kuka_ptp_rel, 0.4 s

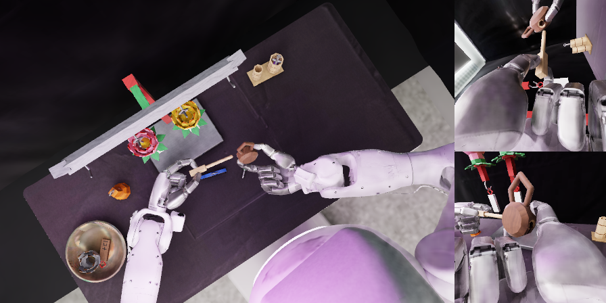R joints 33 -60 22 119 67 -4 6, 390 -59 175, 83 42 37, 17 -81 56, 53, tips -58 -62 198, -55 -129 199, -27 -77 97, -7 -80 91, 11 -88 81. L joints 60 -50 3 82 -33 8 26, 439 78 165, -20 -98 0, 88 -18 -45, 11, tips -44 85 189, -45 104 190, -27 77 97, -6 80 92, 12 87 83. Camera 379 24 1045, 6 -5 -100, -58 -81 0

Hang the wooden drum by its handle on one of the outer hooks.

R: GRIP(33.1)
L: PTP_REL {A1 -3.32, A2 -0.94, A3 4.31, A4 1.58, A5 -2.47, A6 0.25, A7 -1.17}
L: GRIP(0.0)
